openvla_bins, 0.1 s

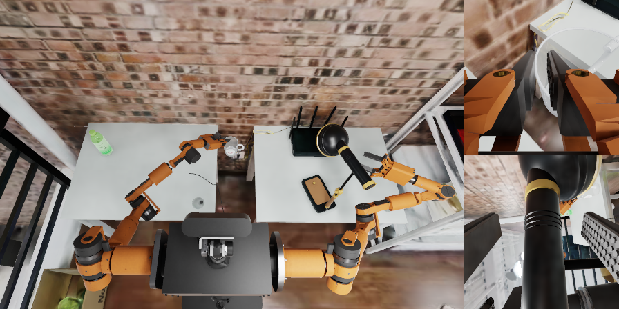R 533 20 1141, -89 -38 27, 0 58 82, 71. L -29 -83 1504, 57 -14 81, 68 63 -37, 10. Camera 1449, 2 -47 -88

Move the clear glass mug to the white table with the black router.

128 128 128 128 128 128 253 157 139 121 130 132 134 0
